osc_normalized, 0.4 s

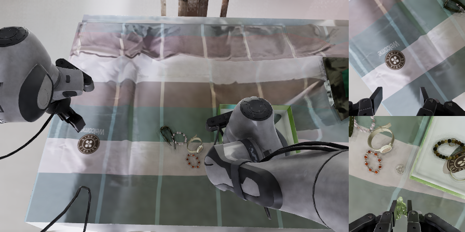R 368 -172 119, 1 0 -100, 36 -93 0, 19. L 426 308 256, 0 0 -100, -58 -81 0, 63. Camera 69 -7 964, 48 1 -88, 3 -100 0

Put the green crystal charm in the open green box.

[0.289, -0.133, -0.022, 0.001, -0.010, 0.457, 0.99, 0.000, 0.000, 0.000, 0.000, 0.000, 0.000, -0.41]
